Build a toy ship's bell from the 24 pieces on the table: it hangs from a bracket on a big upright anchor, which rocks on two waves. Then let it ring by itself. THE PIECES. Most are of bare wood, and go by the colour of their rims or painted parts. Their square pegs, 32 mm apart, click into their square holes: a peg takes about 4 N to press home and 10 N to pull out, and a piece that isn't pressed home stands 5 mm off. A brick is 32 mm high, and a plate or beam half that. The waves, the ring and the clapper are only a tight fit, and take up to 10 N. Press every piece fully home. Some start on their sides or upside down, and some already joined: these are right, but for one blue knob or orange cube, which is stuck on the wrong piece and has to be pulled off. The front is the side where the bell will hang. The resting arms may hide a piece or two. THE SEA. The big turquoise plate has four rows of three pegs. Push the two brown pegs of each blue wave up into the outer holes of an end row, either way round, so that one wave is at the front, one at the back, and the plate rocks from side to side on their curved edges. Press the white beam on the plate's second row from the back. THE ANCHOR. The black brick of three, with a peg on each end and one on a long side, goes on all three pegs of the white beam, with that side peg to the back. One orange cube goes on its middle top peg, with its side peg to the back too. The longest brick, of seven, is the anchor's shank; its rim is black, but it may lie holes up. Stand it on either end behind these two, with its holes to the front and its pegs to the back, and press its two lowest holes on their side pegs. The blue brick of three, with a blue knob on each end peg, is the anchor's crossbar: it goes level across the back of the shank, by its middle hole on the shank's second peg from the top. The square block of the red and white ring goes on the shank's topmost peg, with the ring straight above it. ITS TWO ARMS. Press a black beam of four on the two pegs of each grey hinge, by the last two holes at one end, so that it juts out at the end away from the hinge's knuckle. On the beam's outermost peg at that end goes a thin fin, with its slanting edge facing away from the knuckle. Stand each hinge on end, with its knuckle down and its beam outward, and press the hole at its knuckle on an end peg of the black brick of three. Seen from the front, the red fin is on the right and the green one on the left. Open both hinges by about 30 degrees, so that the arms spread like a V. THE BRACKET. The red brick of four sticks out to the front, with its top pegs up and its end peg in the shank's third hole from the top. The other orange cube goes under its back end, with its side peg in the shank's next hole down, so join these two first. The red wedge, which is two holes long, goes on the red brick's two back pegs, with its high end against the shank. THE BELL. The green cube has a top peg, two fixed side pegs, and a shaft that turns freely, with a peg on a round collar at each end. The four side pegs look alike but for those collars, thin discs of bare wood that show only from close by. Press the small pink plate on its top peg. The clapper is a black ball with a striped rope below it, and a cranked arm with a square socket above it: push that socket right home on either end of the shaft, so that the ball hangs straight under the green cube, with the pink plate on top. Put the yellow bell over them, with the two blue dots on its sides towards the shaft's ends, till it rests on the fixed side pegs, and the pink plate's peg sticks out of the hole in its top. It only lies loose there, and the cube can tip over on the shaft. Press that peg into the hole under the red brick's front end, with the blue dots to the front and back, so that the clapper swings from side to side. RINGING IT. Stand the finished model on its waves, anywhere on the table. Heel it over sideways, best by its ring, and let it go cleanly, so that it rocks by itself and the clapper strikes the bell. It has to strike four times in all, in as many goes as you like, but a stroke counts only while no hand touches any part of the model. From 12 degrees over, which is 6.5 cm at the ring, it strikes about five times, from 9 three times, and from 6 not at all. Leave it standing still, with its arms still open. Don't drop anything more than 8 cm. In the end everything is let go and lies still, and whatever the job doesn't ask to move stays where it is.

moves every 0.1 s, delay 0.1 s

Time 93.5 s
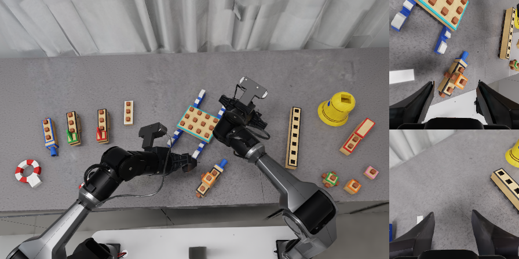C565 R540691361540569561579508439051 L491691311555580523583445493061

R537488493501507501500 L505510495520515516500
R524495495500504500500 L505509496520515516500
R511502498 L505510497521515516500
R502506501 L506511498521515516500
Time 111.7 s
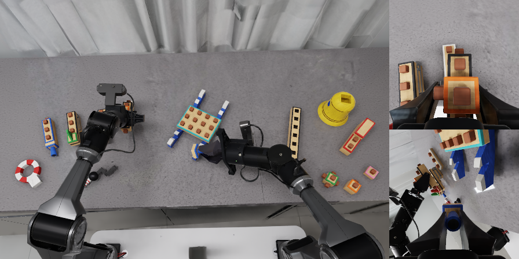C565 R499692324414545525528581449016 L437703360498585553600503501043

L490501497498495500490
L491502496499496500490
L492498496
L494498495
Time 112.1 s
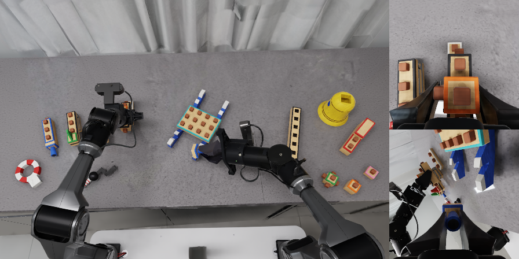C565 R499692324414545525528581449016 L435707361496586551600501506043

L495499494
L495500493
L495501493
L494501494
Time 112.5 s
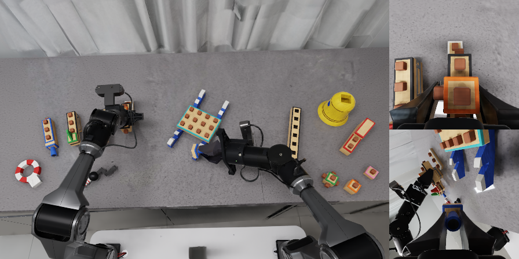C565 R499692324414545525528581449016 L435709361496586551600500507043

L494497494
L494494494
L494492494
L494492494
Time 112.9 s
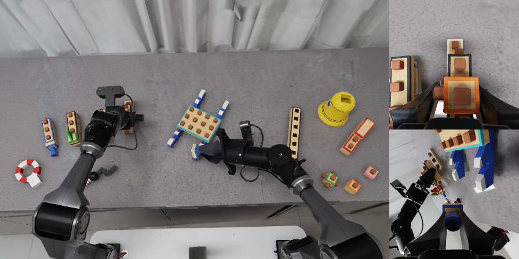C565 R499692324414545525528581449016 L436711361496586551600500507043

L494492494
L495492494
L496493494
L498495496
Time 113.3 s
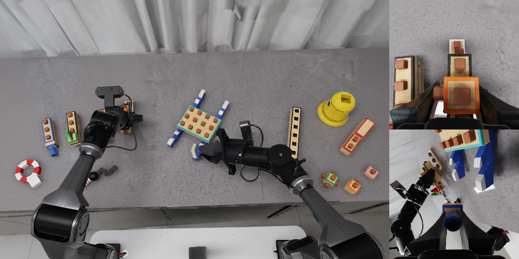C565 R499692324414545525528581449016 L435710361495586551600501507043

L499498497
hold
hold
hold
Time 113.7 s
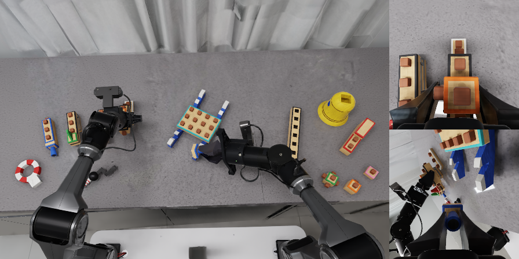C565 R499692324414545525528581449016 L434709360495586551600502508043

hold
L500502514
L499504524
L499504525
L500504524
L501503523
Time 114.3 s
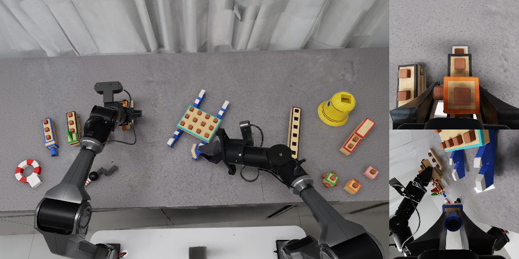C565 R499692324414545525528581449016 L433710365494586551600502509043

L501502522
L502502518
L502501515
L502499510
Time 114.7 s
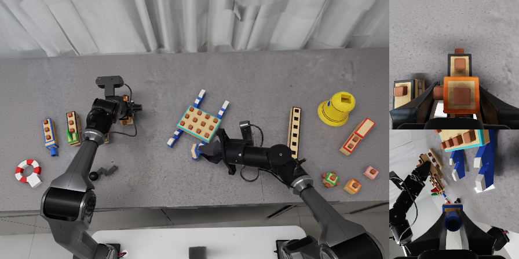C565 R499692324414545525528581449016 L432712371493586550600503508043

L502500507
L503501504
L503500504
L503499504
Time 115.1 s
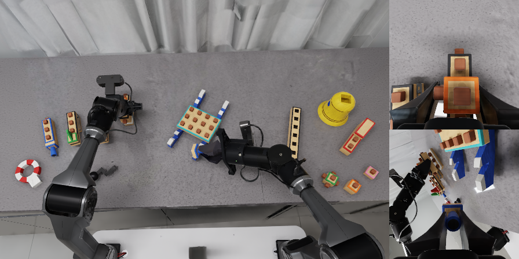C565 R499692324414545525528581449016 L432713373493587550600503508043

L503498503
L503498503
L503499504
L503499504
L502500503
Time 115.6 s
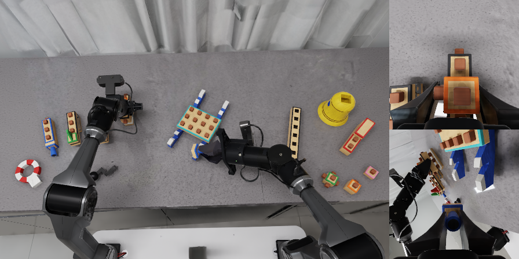C565 R499692324414545525528581449016 L433713373494587550600502508043

L501500502
L501499502
hold
hold
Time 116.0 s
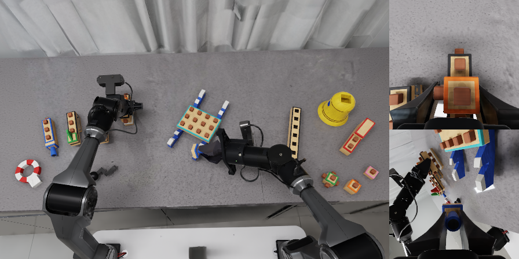C565 R499692324414545525528581449016 L433713373494586550600502508043

L501500501
L501502501
L501503500
L500504500
L500506499
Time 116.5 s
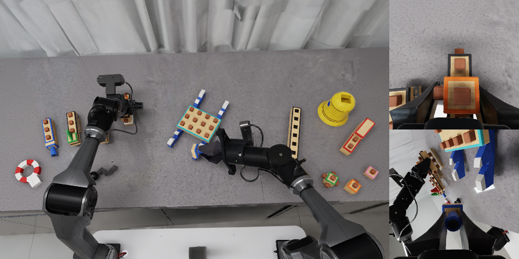C565 R499692324414545525528581449016 L433713374495586551600501508043

L500505499
L500504499
L500502500
hold
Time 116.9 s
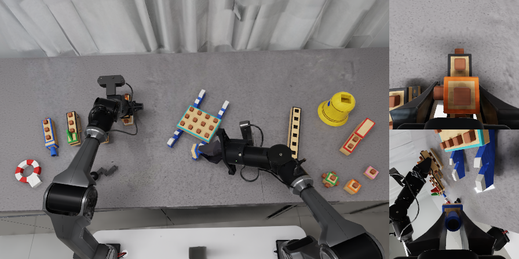C565 R499692324414545525528581449016 L433714374495586551600501508043

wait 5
L501501499
L501501498
L499502498
L497502499
L498502500
L499502501
L501502500
L502502500
L501503499
L499502499
hold
L500498499
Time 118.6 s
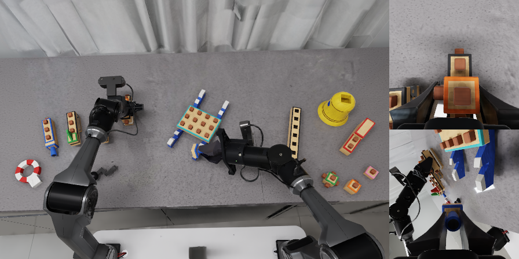C565 R499692324414545525528581449016 L433715374495586550600501508043

L500498499
L500498499
L499498499
L499498499
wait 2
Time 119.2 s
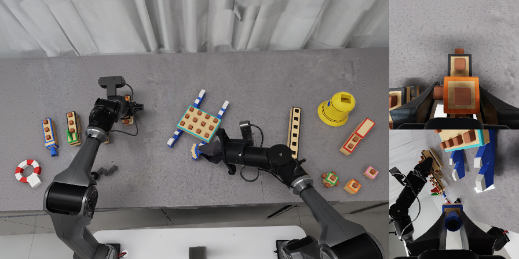C565 R499692324414545525528581449016 L433715374495586551600501508043

L499510495496500500490
L499521490492500500490
L498533483488499501490
L497545475483499501490
L497550472481498501490
L496554469479498502490
L496559465477498502490
L495558466477498502490
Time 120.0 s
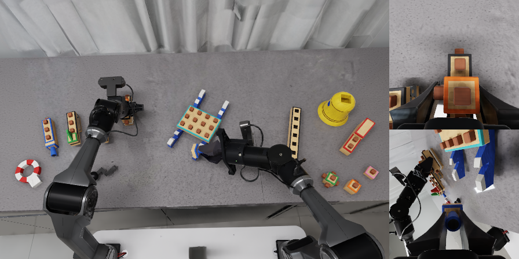C565 R499692324414545525528581449016 L433716373495586551600501508043

L495556467478498502490
L495556467478498502490
L495556467478498502490
L496541477484499502490
L497526487491499501490
L499512495496500501490
L500499502501500500490
L500502501
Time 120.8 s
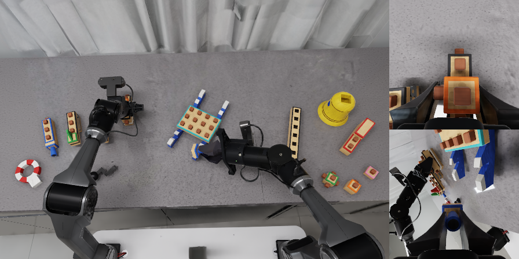C565 R499692324414545525528581449016 L433716373495586551600501508043

L499504500
L499504500
L500504500
L500504500
L500504500
L500504500
L500504500
L500503500
L500503500
L500503500
L500503500
L500503500
L500502500
L500502500
L500502500
L500502500
L500502500
L500502500
hold
L499512494495500500490
L498522489491500501490
L498534481487499501490
L498546473482499501490
L497553468479498502490
L496558464477498502490
L494561460475498503490
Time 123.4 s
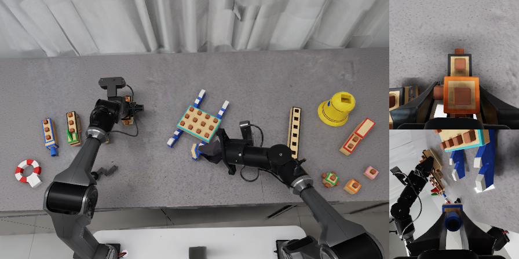C565 R499692324414545525528581449016 L433717373495586550600501508043

L494559461476498503490
L494557462477498503490
L494557462477498502490
L494557462476498502490
L495541474483499502490
L497525485490499501490
L499509494496500501490
L500495502502500500490
L500497501
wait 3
L502486499
L504474499500501500490
L517469496500505500490
L530464493502509500490
L532465494503509499490
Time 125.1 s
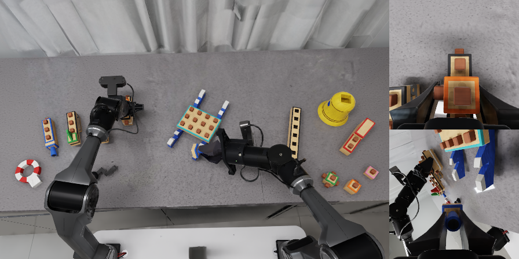C565 R499692324414545525528581449016 L434715373494588548600503506043

L537466493504510498490
L540464492504510497490
L544464491505511497490
L547463489505512497490
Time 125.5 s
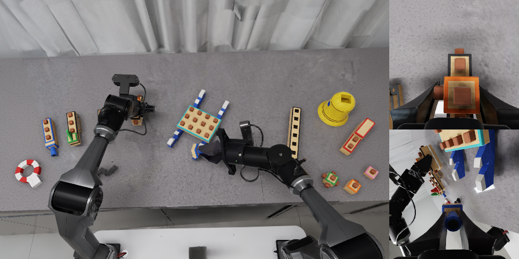C565 R499692324414545525528581449016 L445712371499588547600504495043

L547463489504512497490
L546463488504512496490
L546464488504512496490
L546467488503513497490
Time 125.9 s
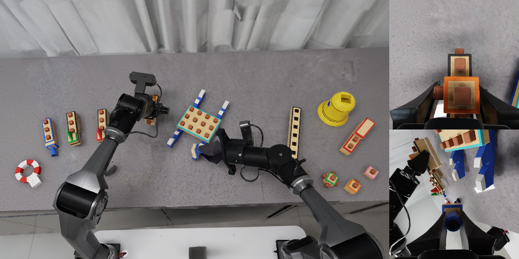C565 R499692324414545525528581449016 L459707369506588548598503483043

L546468488503513497490
L547469488503513497490
L547470487503512496490
L546470487502512496490
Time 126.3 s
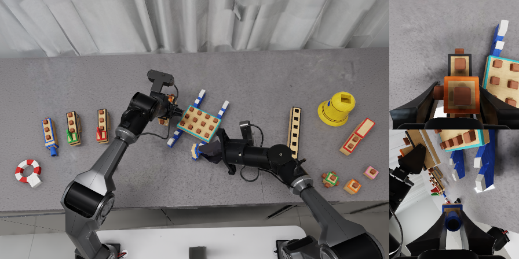C565 R499692324414545525528581449016 L473703366513587547595503469043

L545470486502512496490
L540471487502511496490
L535472487503510496490
L528473489503508496490
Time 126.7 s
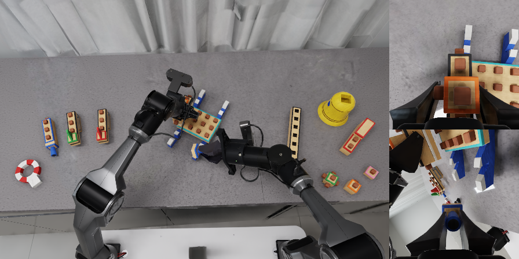C565 R499692324414545525528581449016 L486701364518588544591502458043

L522478490503507496490
L518481491503505496490
L515483492503504496490
L511484494503503496490
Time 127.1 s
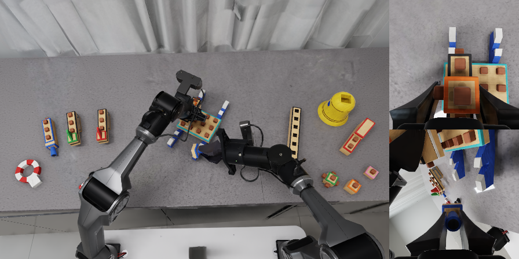C565 R499692324414545525528581449016 L492702362520588543588502453043

L508485496503503495490
L506486497503502495490
L506487497503502495490
L505486497503501496490
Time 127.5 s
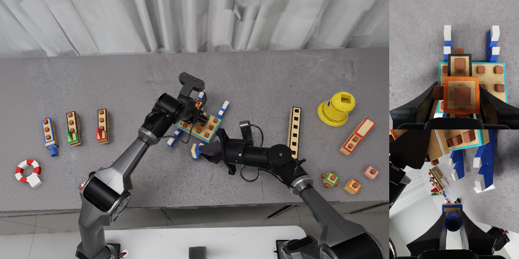C565 R499692324414545525528582449016 L494704362522588543588502452043

L503485495503501496490
L502485494502501497490
L503484494501501497490
L503485494501501497490
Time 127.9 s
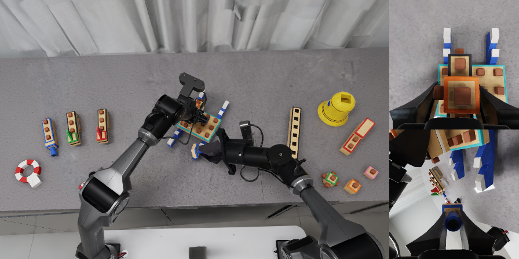C565 R499692324414545525528582449016 L494704363523587544587502452043

L503484494501501497490
L502484494501501497490
L502485495
L502486495
L502488498
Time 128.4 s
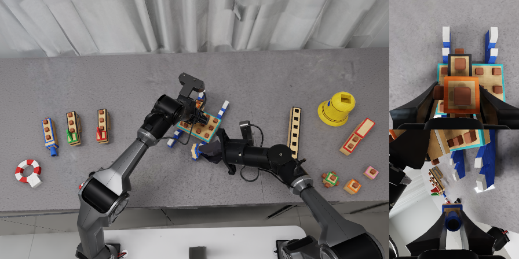C565 R499692324414545525528582449016 L494703362523587543587501452043

L502491499
L501495500
L501497501
L501498501
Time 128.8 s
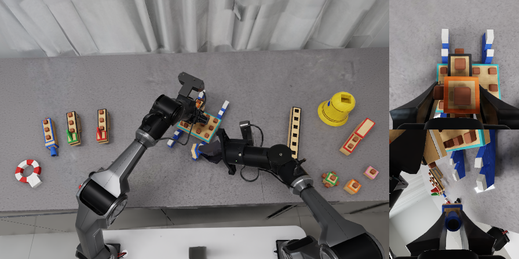C565 R499692324414545525528582449016 L494701361525586544587500451043

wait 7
L501503500
L502506500
L502508499
L501509499
L499508500
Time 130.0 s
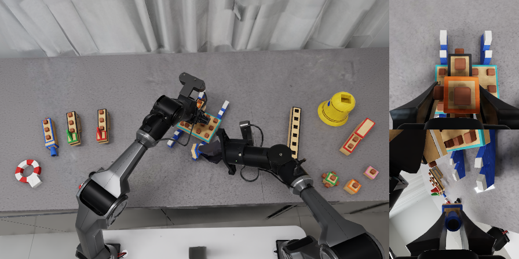C565 R499692324414545525528582449016 L495701361525586544587500451043

L499505500
L498504500
L498504500
L498503500
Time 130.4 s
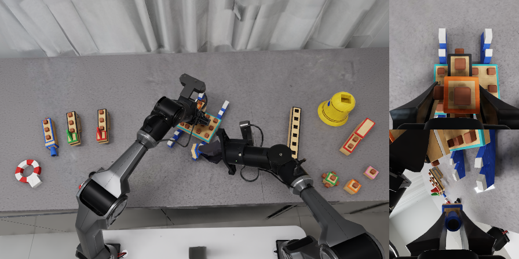C565 R499692324414545525528582449016 L496703361525586544587500450043

L498503501
L499503500
L499504500
L499504501
